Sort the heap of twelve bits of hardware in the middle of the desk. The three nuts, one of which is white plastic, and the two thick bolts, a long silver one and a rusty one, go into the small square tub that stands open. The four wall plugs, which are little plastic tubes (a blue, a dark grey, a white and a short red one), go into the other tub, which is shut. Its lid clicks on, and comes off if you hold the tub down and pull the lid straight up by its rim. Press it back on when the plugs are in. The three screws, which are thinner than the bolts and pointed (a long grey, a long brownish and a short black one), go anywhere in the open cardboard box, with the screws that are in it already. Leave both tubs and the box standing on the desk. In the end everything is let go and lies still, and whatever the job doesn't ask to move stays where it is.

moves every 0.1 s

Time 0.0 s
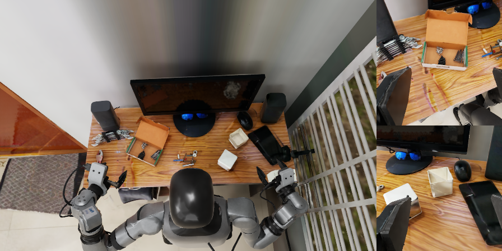C567 R574735308461527588592507538080e561741242 L435716300529557577594495467080e430715235

L496505508506501495500
L491510515511502490500
L501520534517509486500
Re503494491 L513529548520515485500
Re503492489 L539526554520522489500
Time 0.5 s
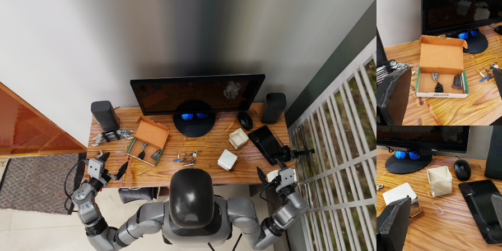C567 R574735308462528588592508538080e562740241 L436721313547529584588487455080e432726240

L557522552517526494500
R498498501 L575510544516529500500
L581504537516529503500
R491495508501496498500 L585497524516529507500
R483491516501492497500 L585493516516528509500
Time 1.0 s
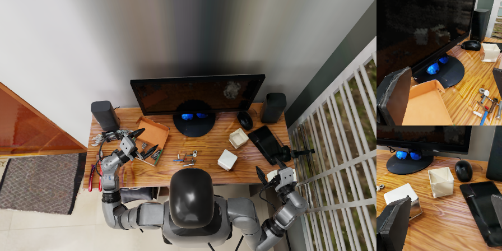C567 R572734310459527587591506541080e563739240 L467723332578510562562504422080e434735261

R474487523502488495500e518495513 L586490505518528512500
R470487524501486495500e520495516 L587489498519528513500
R465488524502484496500 L586490488521528515500
R464490523502483497500 L585490482523528517500
R465499518501481498500 L578493475524527517500
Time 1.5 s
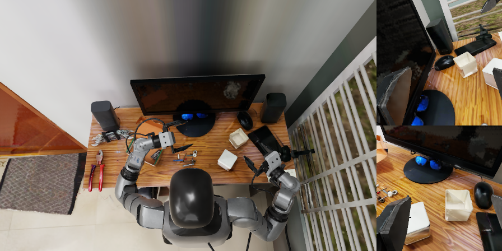C567 R558729320442528577579498561080e571738249 L504716332595514529521539410080e440733283

R465506514501479498500 L571496472524526517500
R475522503500481499500 L562501469524524517500
R483533494499484499500 L556503469525523517500
R492538488498489499500 L548508468525522518500
R496537487499491499500 L545510468526522518500
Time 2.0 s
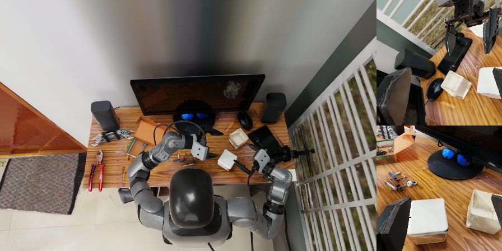C567 R550740319426529560563499578080e570739250 L531717319594534502477567430080e453726299

R499537485499494499500 L539515468528522519500
R501537485498495499500e496498486 L535519469529521519500
R502538484498496498500e499495486 L528522472529521519500
R502537484498497499500 L522523477528520518500
R502530487500498500500 L516525481528520518500
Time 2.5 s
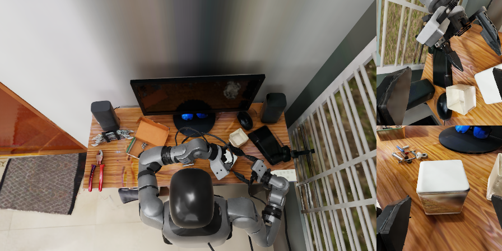C567 R551757312423532555558502581080e567739245 L545727307578562492438574472080e465717307

R502527489499499499500 L512526485528519518500
R501515493e504495497 L507526489528518518500
R500506497e508493496 L503526494527517518500
L499526500528518519500
R499497502 L496527505529518520500
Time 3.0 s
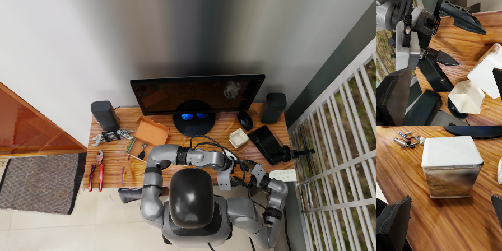C567 R551763309423535553557503582080e568738243 L547740303554584502417552519080e475709308

R500497501 L492525511529518520500
R500497501 L489523516528516520500
R500497501e507494499 L487518520527515519500
R500497501e508493499 L487515522525514518500
R500497501 L489509520521511514500
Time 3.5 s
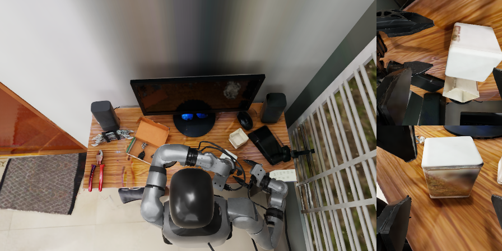C567 R551763309423535553557502582080e569736243 L541751309529592525415512552080e482704308

R500497502 L491505517516508511500
R501497502 L496499511510505506500
R501498501 L500496506506503502500
R501498501 L503495502503502499500
R500497501 L503494501503501499500
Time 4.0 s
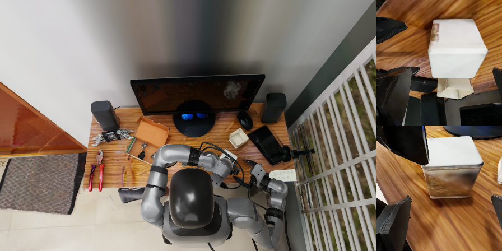C567 R551763309423534553557503582080e569736243 L539753312523592533417500556080e483703307

R500497501 L503494501
R500497501 L503494501
R500497501 L504494500
R500497501 L504494500
R500497501 L504494501
R500497501 L503494501
R500498501 L503494501
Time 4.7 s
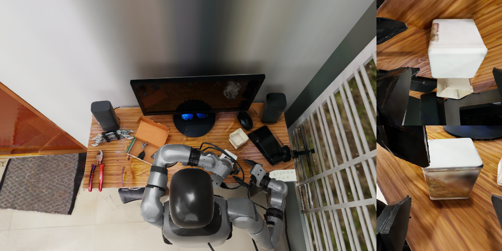C567 R551763310422534553557502582080e569736243 L539753312522592533417500556080e483703307

R501498501 L503494500
L503494501
L503494501
R496501505501499501500 L504498505
R491502509502499502500 L505502508
R486505511503499504500 L506506510
R483508511503499504500 L506508511
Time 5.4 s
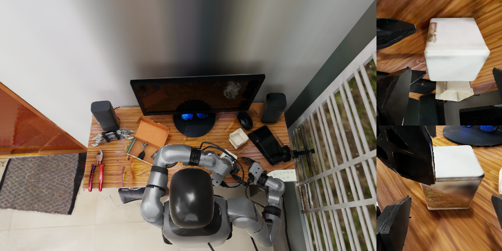C567 R548763313421529554557502582080e568738245 L539756314522592533417500556080e484704307

R485508511503498504500 L505507511502500499500
R486507509502498503500 L505506511
R490505506 L505503508
R492504504500499501500 L504500506
R495503503 L503497503
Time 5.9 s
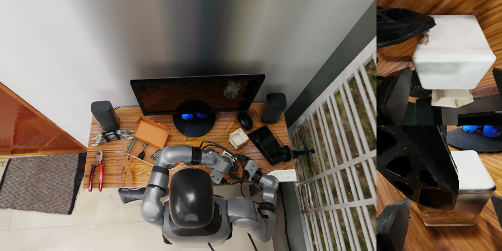C567 R543765316419524553556502583080e566741249 L540760318522592534417500555080e485706307

R496502501 L503496501
R497501500 L504495501
R498501500 L504495501
R498501500 L504495501
R498501500 L504495500
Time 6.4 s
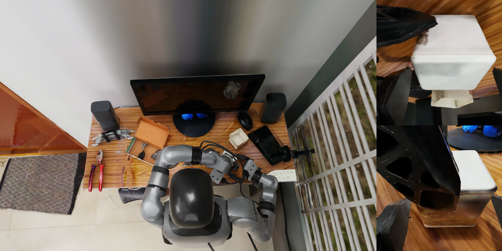C567 R543765316419524554556502583080e566741249 L540760318522592534417500555080e485706307

R498501500 L503495500
R498501500 L503495500
R498501500 L503495501
R498501500 L502495502
R498501500 L503495501
L503495501
L502495501
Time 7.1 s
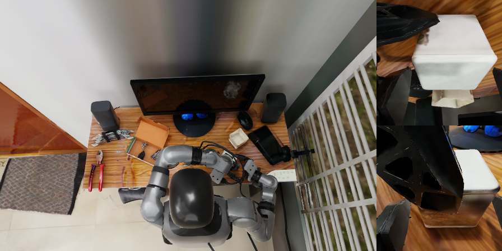C567 R542765316419525553555502583080e566741249 L540760318522591534417500556080e485706307

L503495500
L503495501
L503495502
L503495501
L503495500
L503495500
L503495500
L503495501
L503495501
L503495501
L503495501
L503495500
L503495500
L503495500
L503495501
L503495501
L503495501
L502496501
L502496501
L502496501
L502496501
L502496501
L502496501
L502496500
L502497500
L502497500
L502497501
R500500500500500500460 L502497501501500499460
R500500500500500500460 L502497501501500499460
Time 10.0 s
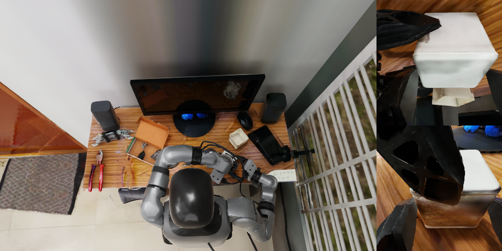C567 R542765316419524553555502583065e566741249 L540760318523591534417500556065e485706307

R500500500500500500460 L502497500500500499460
R500500500500500500460 L502497501500500499460
R500500500500500500460 L502497500500500499460
R500500500500500500460 L502497500500500499460
L502497500
L502497500
L502497500
L502497500
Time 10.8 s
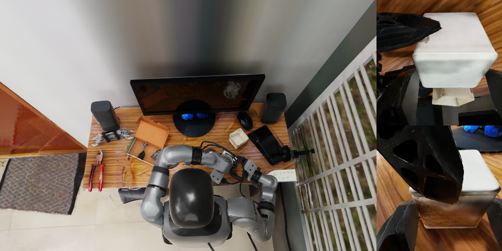C567 R542765316419524553555502583063e566741249 L540759318523591534417500556064e485706307

L502497500
L502497499
L501498500
L501498500
L502498500
L501498501
L501498501
L501498500
L501498501
L501498501
R500503498 L502496502
R501505497498500500490 L503495503501500499490
R501507497497500499490 L504492504502500498490
R501508496496500499490 L505489505503500497490
R501507496496500499490 L505487504503499497490
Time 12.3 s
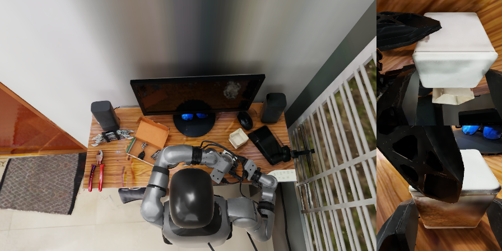C567 R542765317419523554556501583063e566742249 L540759318522591535417499556064e485705307

R501507496497500499490 L506484505503499496490
R500505497 L504481503501499497490
R499501498499499500490 L499483500499500500490
R499500499500499500490 L494490496498500504490
R499498500501499501490 L495491495498500503490
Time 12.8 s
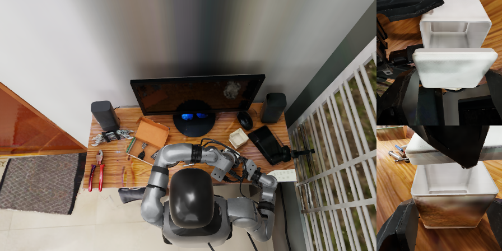C567 R543765317419524554556502583063e566741249 L542752319524590536417500555064e485702307

L496495497
L497498498
L497500500
L498500500
L498500500
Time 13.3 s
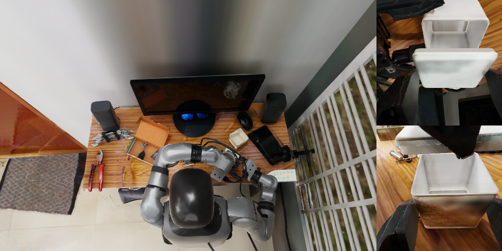C567 R542765316419524553555502583063e566742249 L542751318524590535417500556064e484702307

L498500500
L498501500
L498501500
L498501500
L498501500
L498501500
L498501501
L498501501
R500500500500500499518 L481501504499497501490
R500500500500500499518 L464500507499495501490
R500500500500500500515 L443501508497490500490
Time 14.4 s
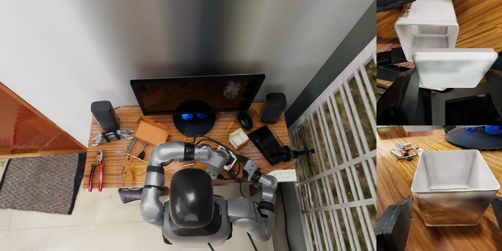C567 R543766316419525553555503583078e566741249 L532751321521591536413500550064e476702308

R500498501 L433500506497488500490
R500498501 L426500504496485500490
R500497502 L426500501496485500490
R500481502 L426500499496483500490
R499465502 L426500498496482500490e442491466
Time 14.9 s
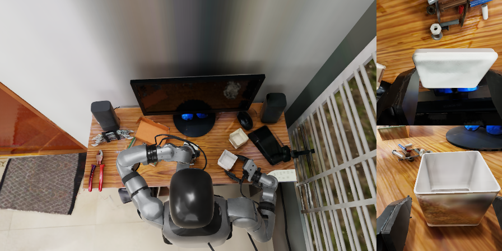C567 R543764315419526552555504584079e567740249 L496750325510593536402502522064e446703301

R495450502506491493500 L427500494495481500490e448488458
R491445503509482486500 L426502491494481500490
R481456505511476481500 L426506486493481500490
R472468505512474480500 L425507485494480500490
R467485505512473479500 L427511481494481499490
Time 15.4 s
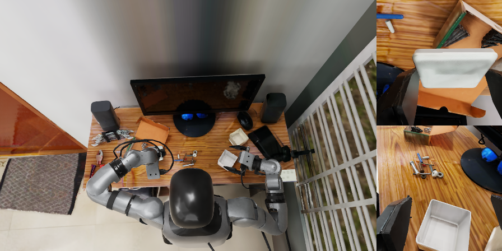C567 R537746317414537534530484594079e577734255 L464751321499595532400502491064e428698279

R466497504511472477500 L427513479494481500490
R467503505511472477500 L426516476494482501490
R469506504511473477500 L426518474495483501490
R470507504510473477500e500481548 L429520473495485501490
R472507504510473476500e495478550 L433520472495487501490
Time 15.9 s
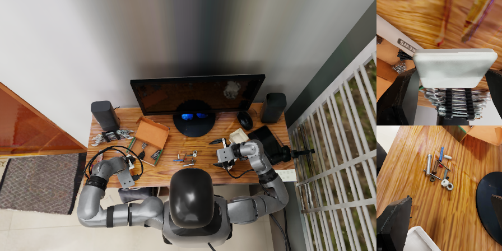C567 R520745320424565503473463589079e577728279 L430756311492596525408503461064e426693260

R473508504510473476500 L448517476495490501490
R473509504510474477500 L460513480496493501490
R474509506510474476500 L478509487497496501490
R474509508511474475500e468476546 L486506489497497501490
R475511509512473476500e464473542 L493504492497498501490
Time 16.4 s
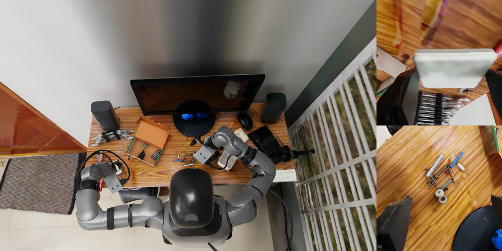C567 R506747321453587489427468560079e565720300 L419760307491597523411503454064e426693259

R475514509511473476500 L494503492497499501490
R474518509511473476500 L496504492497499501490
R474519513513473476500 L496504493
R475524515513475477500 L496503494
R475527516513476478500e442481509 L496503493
